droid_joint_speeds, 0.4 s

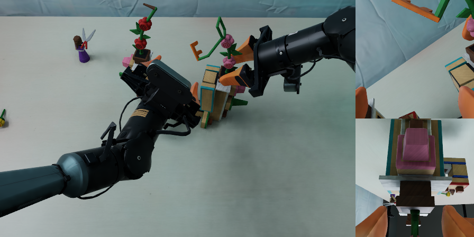R joints 0 102 -76 52 65 86, 383 -135 200, 20 71 -68, -96 28 0, 53. L joints -57 97 -52 -58 -39 64, 353 -16 218, 90 -36 -25, -44 -81 -40, 85. Camera -11 -3 706, 48 -3 -88, -2 -100 2

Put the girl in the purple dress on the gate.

[-0.10, -0.29, 0.12, -0.23, -0.05, 0.03, 0.46, 0.23, -0.12, 0.02, -0.34, -0.04, 0.21, 0.27]
